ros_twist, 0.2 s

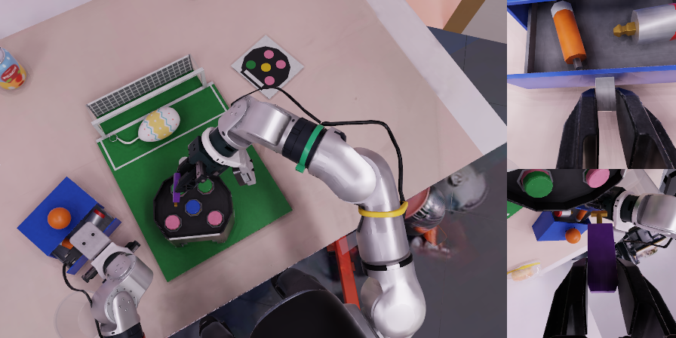R 342 28 200, 3 77 -64, -86 35 38, 21. L 360 227 24, 60 30 -74, 35 -93 -10, 14. Camera 93 36 915, 27 -17 -95, -52 -85 0

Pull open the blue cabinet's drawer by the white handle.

right_twist: {linear: {x: -0.047, y: 0.038, z: 0.039}, angular: {x: 0.54, y: 0.43, z: -0.10}}
right_gripper: {position: 0.000}
left_twist: {linear: {x: -0.065, y: -0.025, z: -0.003}, angular: {x: 0.00, y: 0.00, z: 0.00}}
left_gripper: {position: 0.011}
